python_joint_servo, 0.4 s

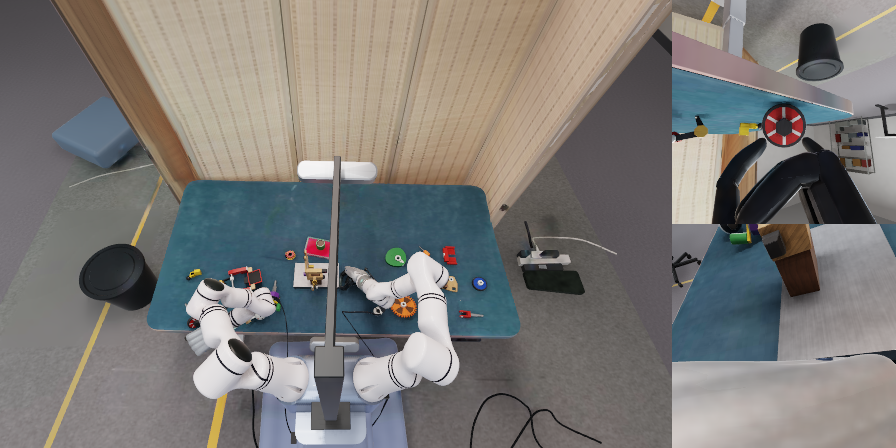R joints 73 -96 3 -84 -1 41 -16, 379 -34 9, -21 81 -54, 94 2 -34, 0, tips -20 101 109, -41 103 141, -35 73 84, -48 74 69, -61 80 56. L joints -54 -98 -14 -75 -70 103 -27, 204 472 55, 67 56 -49, -64 77 2, 36, tips 29 89 118, 53 123 138, 44 73 82, 57 75 69, 70 80 55. Camera -156 -2 1303, 54 -1 -84, -1 -100 1
right.servo_j([1.268, -1.675, 0.045, -1.459, -0.016, 0.708, -0.281])
right.gripper.move(0.000)
right.move_thumb(-0.020, 0.101, 0.109)
right.move_index(-0.041, 0.103, 0.141)
right.move_middle(-0.035, 0.073, 0.084)
right.move_ring(-0.048, 0.074, 0.069)
right.move_little(-0.061, 0.080, 0.056)
left.servo_j([-0.948, -1.713, -0.238, -1.316, -1.224, 1.794, -0.475])
left.gripper.move(0.036)
left.move_thumb(0.029, 0.089, 0.118)
left.move_index(0.053, 0.123, 0.138)
left.move_middle(0.044, 0.073, 0.082)
left.move_ring(0.057, 0.075, 0.069)
left.move_little(0.070, 0.080, 0.055)

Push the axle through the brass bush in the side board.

right.servo_j([1.294, -1.700, 0.058, -1.470, 0.013, 0.725, -0.281])
right.move_index(-0.041, 0.103, 0.140)
left.gripper.move(0.035)
